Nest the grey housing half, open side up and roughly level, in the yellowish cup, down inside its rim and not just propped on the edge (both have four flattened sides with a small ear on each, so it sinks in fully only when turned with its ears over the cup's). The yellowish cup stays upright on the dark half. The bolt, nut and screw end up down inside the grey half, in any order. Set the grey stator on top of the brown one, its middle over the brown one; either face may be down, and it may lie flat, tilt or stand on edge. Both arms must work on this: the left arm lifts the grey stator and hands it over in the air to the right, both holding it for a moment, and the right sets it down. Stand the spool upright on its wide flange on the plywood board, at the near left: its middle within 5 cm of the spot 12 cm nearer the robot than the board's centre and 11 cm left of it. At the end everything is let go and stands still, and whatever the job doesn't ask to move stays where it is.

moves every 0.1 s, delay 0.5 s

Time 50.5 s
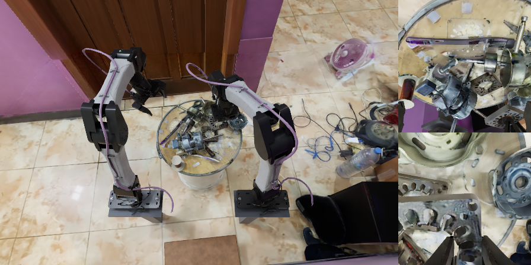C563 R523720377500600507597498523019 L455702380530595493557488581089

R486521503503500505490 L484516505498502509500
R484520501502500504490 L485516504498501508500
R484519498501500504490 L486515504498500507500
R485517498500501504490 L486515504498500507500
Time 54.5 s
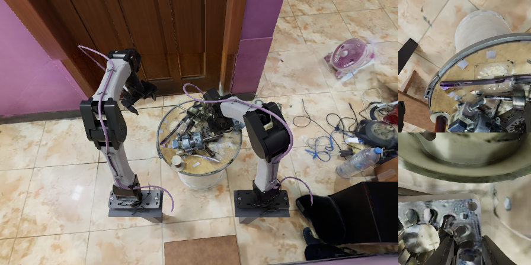C563 R518739375496599512597500526025 L441708383511599494569497572089

R499496498
R499486497500499501500
R499476496
R496464489504497503492
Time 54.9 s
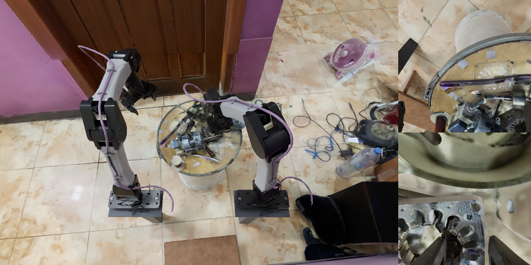C563 R517739375495599513597501526031 L441708383511599494569497572089

R493455483507495504492
R493458471509493505492
R496468461508492503500
R501484463504494501500
R508496464505495501500
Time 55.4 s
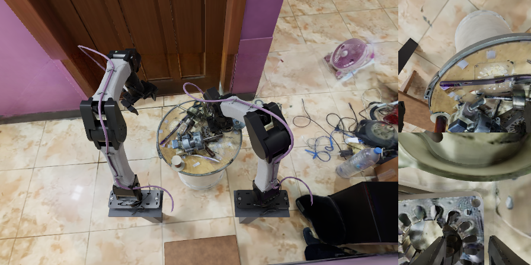C563 R517736375495599513596501526029 L441708383511599494569497572089

R514503463508495502500
R514505469507496502500
R512507479509496503500
R510511490510496504500
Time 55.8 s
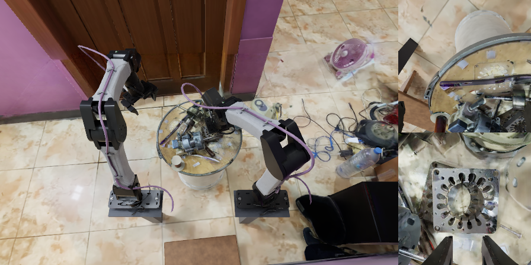C563 R513722367487597523593504535021 L441708383511599494569497572089

R513518489509496503500
R509513492508496503500
R504508499509496504500
R501507502508497503500
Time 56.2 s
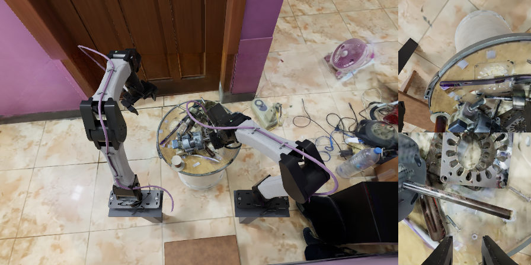C563 R517723354484595526591504541021 L441708383511599494569497572089

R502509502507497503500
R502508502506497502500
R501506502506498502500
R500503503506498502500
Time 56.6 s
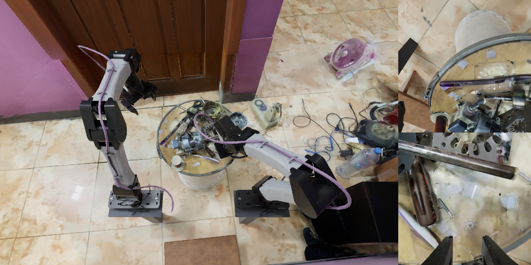C563 R521728349481593530589504545021 L441708383511599494569497572089

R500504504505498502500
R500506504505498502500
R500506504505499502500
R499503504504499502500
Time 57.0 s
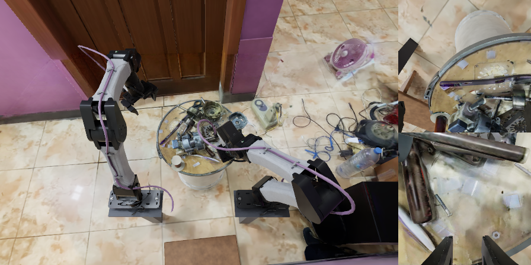C563 R522731347479592534588503548021 L441708383511599494569497572089

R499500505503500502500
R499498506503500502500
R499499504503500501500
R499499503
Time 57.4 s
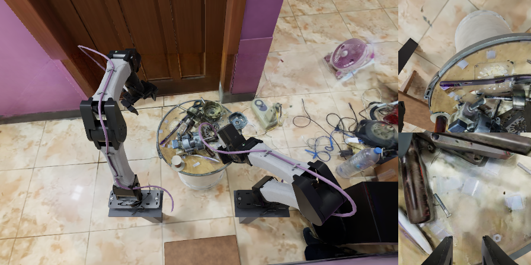C563 R522733347477591536587503549021 L441708383511599494569497572089

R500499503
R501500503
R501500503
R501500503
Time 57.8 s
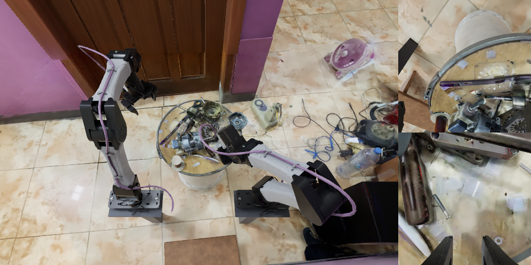C563 R522734347476590537587503550021 L441708383511599494569497572089

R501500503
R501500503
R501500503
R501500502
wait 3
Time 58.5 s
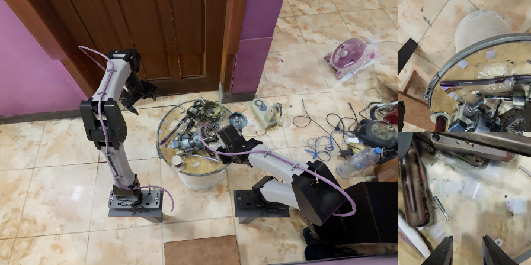C563 R522734348476590537587503550021 L441708383511599494569497572089

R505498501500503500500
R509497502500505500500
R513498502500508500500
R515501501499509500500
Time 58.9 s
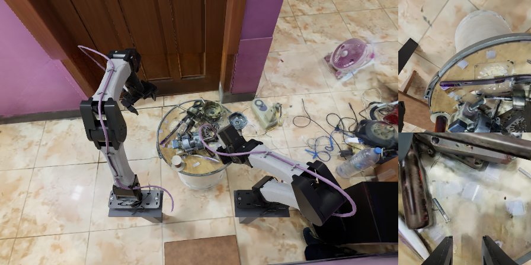C563 R522734348476589538587502550021 L441708383511599494569497572089

R515503498497509499500
R514504497497508499500
R511504497497507499500
R511505497497507499500
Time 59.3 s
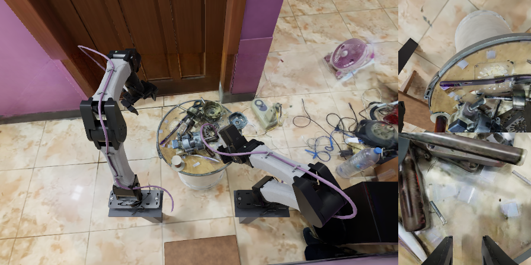C563 R523733349476588540588502548021 L441708383511599494569497572089

R512506497497508499500
R511506497497507499500
R508505497497505499500
R505503497498503499500
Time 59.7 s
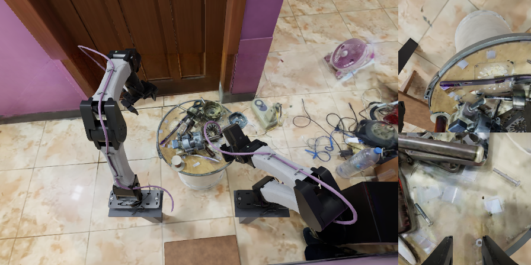C563 R526732350478588543591502542021 L441708383511599494569497572089

R503502497498502499500
R503503497498502499500
R503502497498502500500
R503503496497502500500
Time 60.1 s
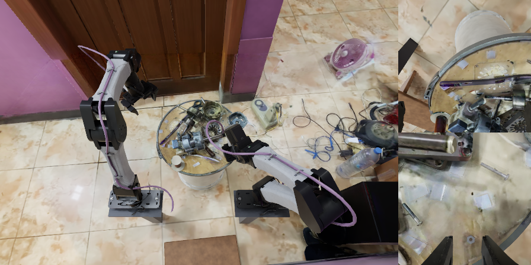C563 R529733351481588543593502537021 L441708383511599494569497572089

R502503496497502500500
R502503496497502500500
R502503496497502500500
R502503496497502500500
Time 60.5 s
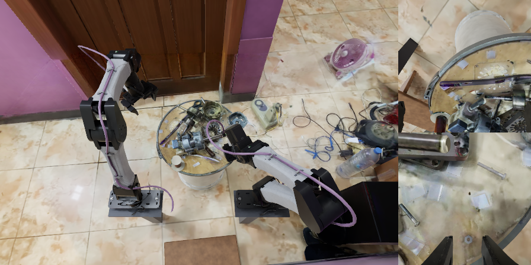C563 R529733351481588544593502536021 L441708383511599494569497572089

R502503496
R502503496
R502503496
R502503496
R502502496
R501502497
R501501498
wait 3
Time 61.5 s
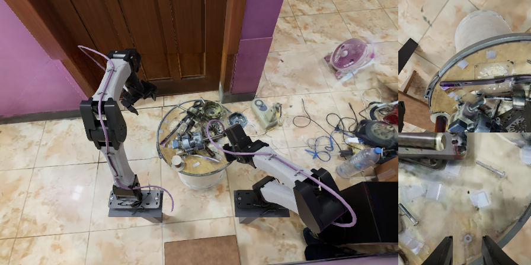C563 R529733350482588543594502535021 L441708383511599494569497572089

hold
R499504500
R499507500
R499512500
R499514501
R497512503
R496507505503499501500
R496505506503499502500
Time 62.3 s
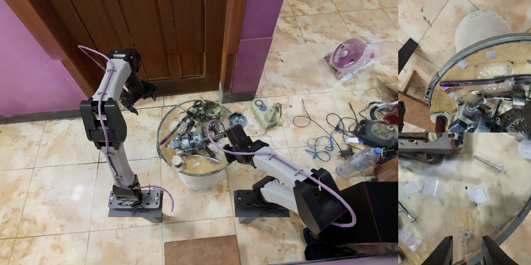C563 R530734350483589542594502534021 L441708383511599494569497572089

R496505505503499502500
R496506504
R497506504
R497505504
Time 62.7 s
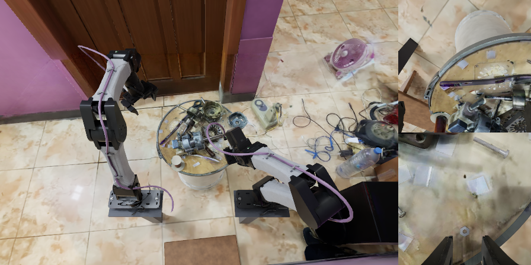C563 R531739348484590540594502534021 L441708383511599494569497572089

R496503504
R497501504
R497501503
R498501502
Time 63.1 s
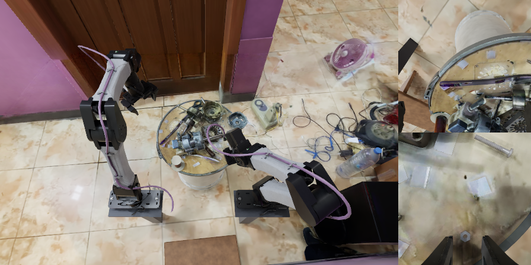C563 R531741349483590540594502534021 L441708383511599494569497572089

R498501502
R498501502
R498500502
R498500502
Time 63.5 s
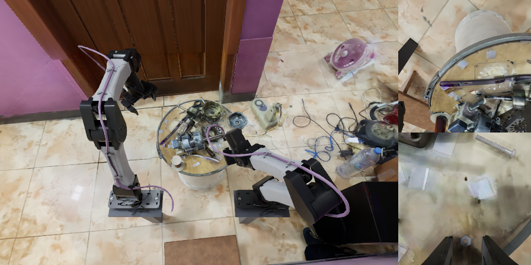C563 R530742349483590541594502534021 L441708383511599494569497572089

R498501502
R498500502
R498500502
R498501502
R498501502
R498500502
R498501501
R498501501501499500495
R498501501501500500495
R498501501501500500492
R499501502501500500493
R499501502501499500494
R499500502501499500495
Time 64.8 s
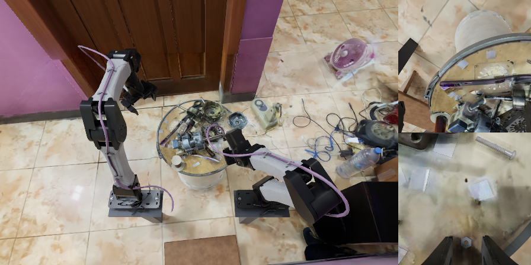C563 R530742349483589541594503534020 L441708383511599494569497572089

R499501501501499500495
R499501501501499500495
R498501501501499500495
R498501501501499500495
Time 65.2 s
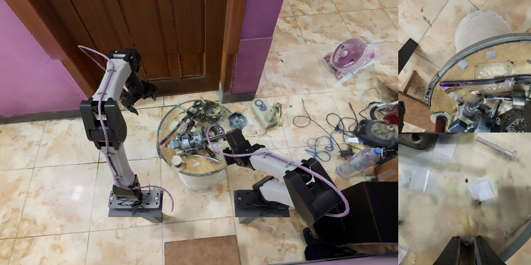C563 R530742349483589541594503534009 L441708383511599494569497572089

R499501501501499500506
R499501502
hold
hold
R498500501
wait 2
R499498501
R500495501
R500488501
R500480501
R499473507
R499470514501497500500
R503475525499494499500
R506481533498490498500
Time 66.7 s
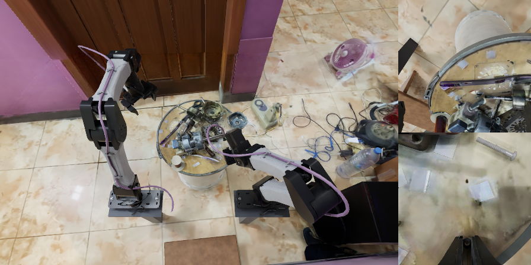C563 R530742349483589541594503534006 L441708383511599494569497572089

R503488528497490498500
R500491529498487498500
R499492533499485499500
R501491541499485499500
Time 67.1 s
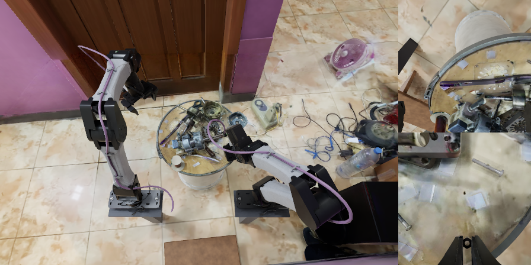C563 R530735352482589543594503533006 L441708383511599494569497572089

R500492531500488500500
R498491531500486500500
R499492532499486500500
R501492541498486500500
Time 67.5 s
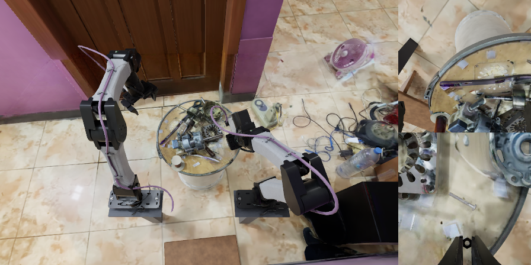C563 R533732362482590539592502538006 L441708383511599494569497572089

R503495541499486500500
R501498534499486500500
R499501523498488500500
R498507514498490501500
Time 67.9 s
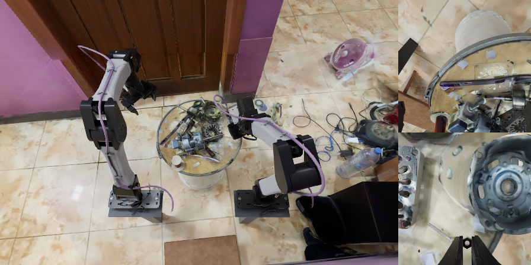C563 R535731373480591536589502546006 L441708383511599494569497572089

R497510508498493501500
R497511505498495501500
R496509506500496501500
R496506507501497502500
